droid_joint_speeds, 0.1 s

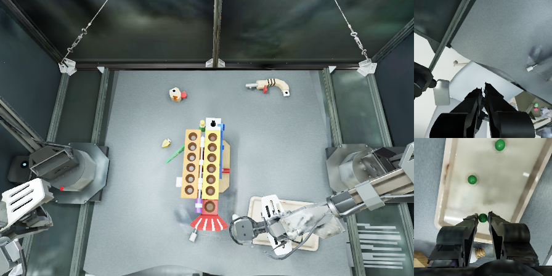R joints 25 9 27 0 53 16, -155 -161 40, 1 0 -100, -98 -18 -1, 12. L joints -56 -39 19 1 92 -2, -157 356 316, -25 -18 -95, 57 -82 0, 0. Camera -146 29 828, 32 1 -95, 1 -100 0

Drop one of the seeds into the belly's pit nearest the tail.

[0.00, -0.01, 0.01, 0.00, -0.01, 0.00, 1.00, 0.00, 0.00, 0.00, 0.00, 0.00, 0.00, 1.00]
